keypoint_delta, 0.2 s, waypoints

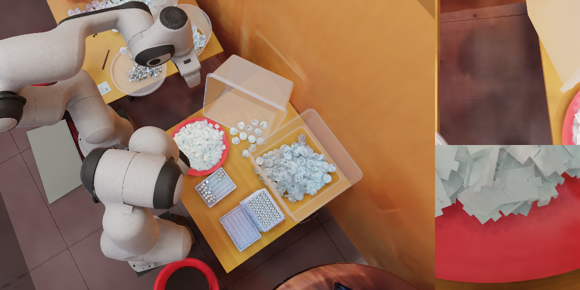R -202 1339 249, 5 100 2, 43 -1 -90, 22. L -115 1067 522, -1 100 3, 44 3 -90, 78. Camera 1377, 0 97 23, 100 0 0

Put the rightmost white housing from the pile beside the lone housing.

R501509500502500498499500506
